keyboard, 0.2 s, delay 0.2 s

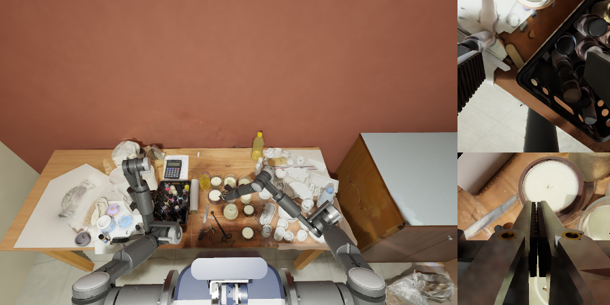R -40 1155 598, -49 82 28, 67 16 72, 1. L -418 1105 511, 0 100 -7, 75 5 66, 74. Camera 1277, 0 79 62, 100 0 0

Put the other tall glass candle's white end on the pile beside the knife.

R> a21 f24 s43 i1 e1 l1 x1
